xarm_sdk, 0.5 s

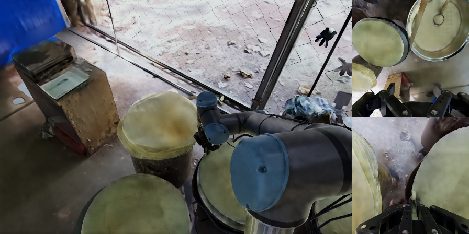R 527 -378 29, -13 -4 -99, -94 -31 14, 10. L 386 294 426, 49 0 -87, 1 100 1, 88. Camera 160 58 895, 54 -38 -75, -58 -82 0
right.set_servo_cartesian([526.7, -377.8, 28.9, 172.2, 0.0, -71.7])
right.set_gripper_position(97)
left.set_servo_cartesian([385.6, 294.3, 426.4, 179.4, 29.6, 179.3])
left.set_gripper_position(849)

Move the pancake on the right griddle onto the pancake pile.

right.set_servo_cartesian([538.0, -374.0, 98.1, 174.3, -0.1, -71.7])
right.set_gripper_position(1)
